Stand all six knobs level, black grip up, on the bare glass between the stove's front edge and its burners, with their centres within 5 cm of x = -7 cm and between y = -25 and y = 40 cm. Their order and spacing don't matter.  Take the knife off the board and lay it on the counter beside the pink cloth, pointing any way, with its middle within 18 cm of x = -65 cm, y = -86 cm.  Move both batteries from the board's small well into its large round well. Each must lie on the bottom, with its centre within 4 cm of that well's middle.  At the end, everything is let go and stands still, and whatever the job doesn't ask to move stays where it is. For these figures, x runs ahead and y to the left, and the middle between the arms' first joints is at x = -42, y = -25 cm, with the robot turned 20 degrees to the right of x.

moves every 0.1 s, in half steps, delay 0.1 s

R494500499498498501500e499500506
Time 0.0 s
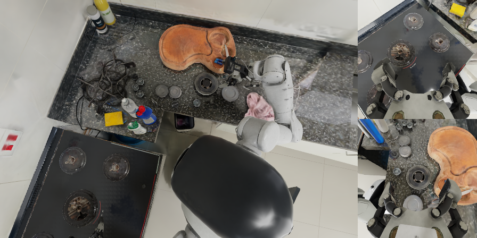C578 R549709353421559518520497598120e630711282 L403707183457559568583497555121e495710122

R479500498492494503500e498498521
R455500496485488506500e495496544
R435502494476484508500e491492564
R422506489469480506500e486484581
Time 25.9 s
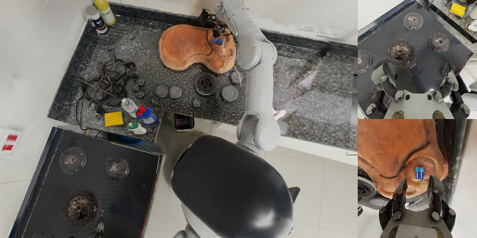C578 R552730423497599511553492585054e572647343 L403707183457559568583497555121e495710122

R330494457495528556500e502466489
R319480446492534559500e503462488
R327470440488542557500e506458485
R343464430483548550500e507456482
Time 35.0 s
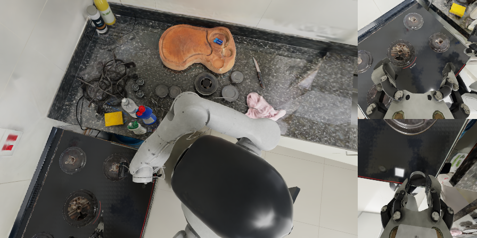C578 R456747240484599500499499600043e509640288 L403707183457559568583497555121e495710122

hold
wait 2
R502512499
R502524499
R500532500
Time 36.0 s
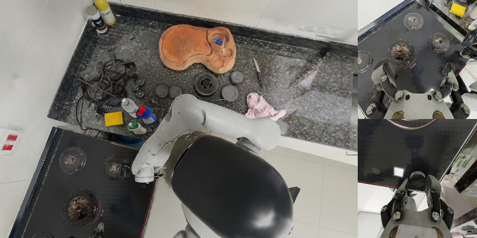C578 R456755239485599500497499600043e507646288 L403707183457559568583497555121e495710122

R501506502
R498500504
R500500503501500502514
R500500503501500502512
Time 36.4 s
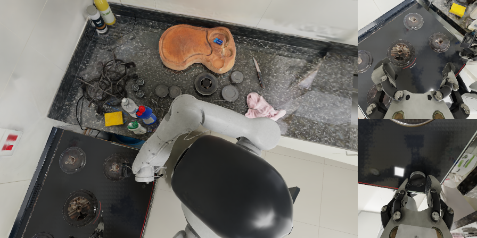C578 R456756239485599500498500600044e507648289 L403707183457559568583497555121e495710122

R500500503500500500509
hold
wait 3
R498488501
R498476501
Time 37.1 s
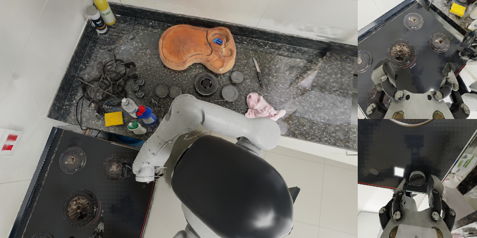C578 R456756239485599500498500600054e507647289 L403707183457559568583497555121e495710122

R500470497
R503470498
R503470498
R503470498
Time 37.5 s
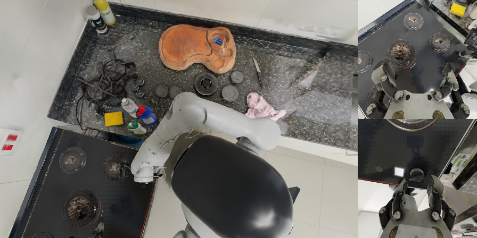C578 R456750240485599500498500600054e508644290 L403707183457559568583497555121e495710122

R503470498
R503476498
R503488498
R503498498
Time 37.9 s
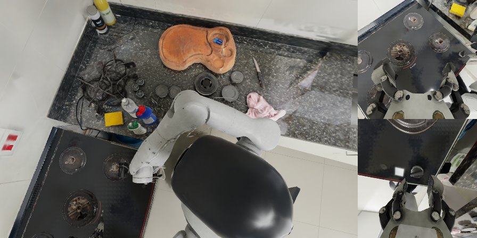C578 R456745240484599500498500600054e509640290 L403707183457559568583497555121e495710122

R503500498
R503500498
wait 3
R480490510499506506500e502496503
R422458546498520517500e510484510
R349408598495538534500e520468520
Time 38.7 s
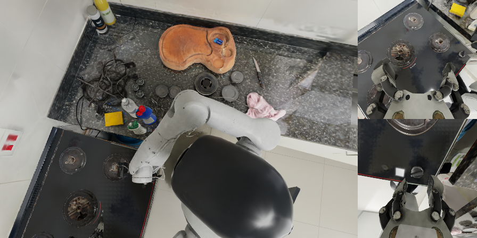C578 R453743241482598500501501600054e510639291 L403707183457559568583497555121e495710122

R300352650493550550500e530454527
R292300686493556560500e537448530
R378366624497534540500e523468518
R401352624497532540500e525468516
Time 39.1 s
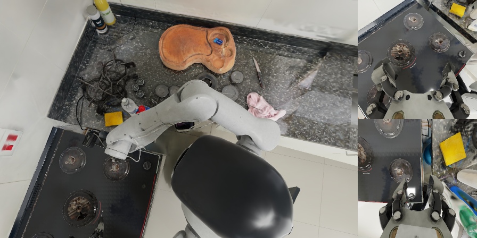C578 R417714269452588506531511594054e516631295 L403707183457559568583497555121e495710122

R397310650494538549500e530464517
R425348624499528538500e524472515
R460384590498520527500e520480510
R470410567497516522500e515486506
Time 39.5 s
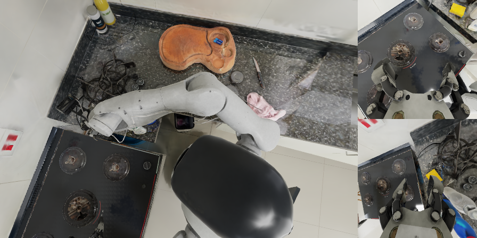C578 R401684292433573515545524586054e520626298 L403707183457559568583497555121e495710122

R480434553500510517500e510490507
R497488512
R501500502
hold
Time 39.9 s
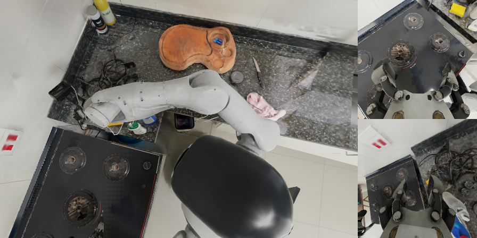C578 R398675299428567518547529583054e522624299 L403707183457559568583497555121e495710122

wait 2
R503524538503502498500e498510511
R516586628508506491500e500532543
R551674732513512480500e503562578
R548634667507510482500e502546556
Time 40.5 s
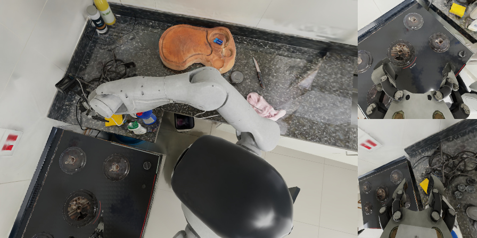C578 R400685316430568522549524584054e522628304 L403707183457559568583497555121e495710122

R586666681509510476500e508556561
R635718714513502468500e519576576
R620676667508508471500e516558558
R613642608502504473500e516548541
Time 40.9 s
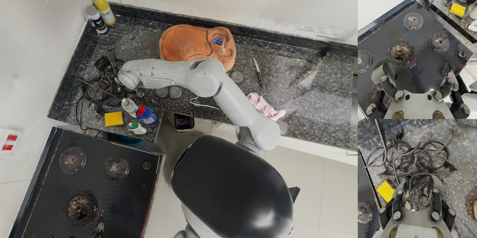C578 R420722356445577531556508582054e525640318 L403707183457559568583497555121e495710122

R593610578502498479500e514538532
R574578559501504484500e511526522
R514516509
hold
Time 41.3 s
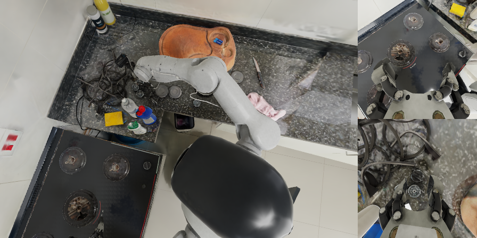C578 R435740369454583532557500582054e527647324 L403707183457559568583497555121e495710122

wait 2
R496512501
R494522502
R496530501
R494530502
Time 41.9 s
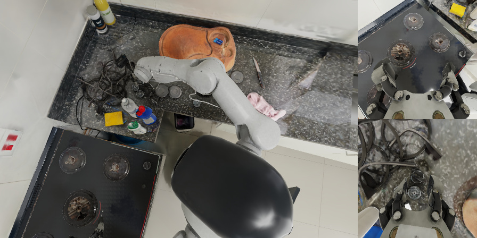C578 R434742369454583532557500582054e526649324 L403707183457559568583497555121e495710122

R494530502
R493530500
R493528500
R494516499
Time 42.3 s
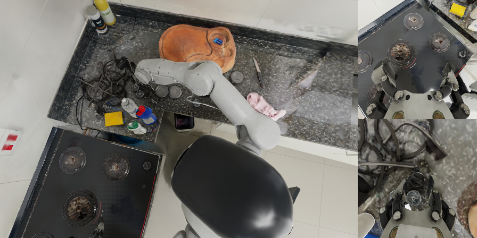C578 R433748370454583532557500582054e524653323 L403707183457559568583497555121e495710122

R497506500
R497500500501500502472
R499500498501500502472
R500500497500500500483
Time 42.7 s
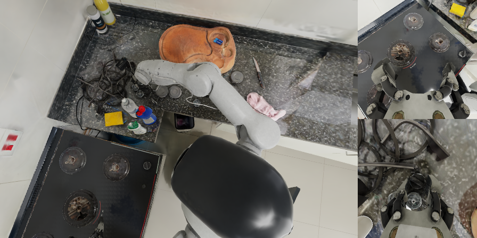C578 R433749370454583532557500582041e524655323 L403707183457559568583497555121e495710122

R502500499499500498488
R500502500500500500488
R500500500500500500488
R503490498
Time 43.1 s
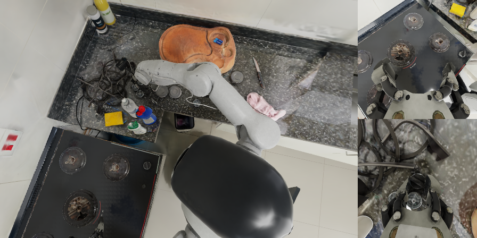C578 R433749370454583532557500582039e524655323 L403707183457559568583497555121e495710122

R506478495
R506468498
R504468499
R506468498
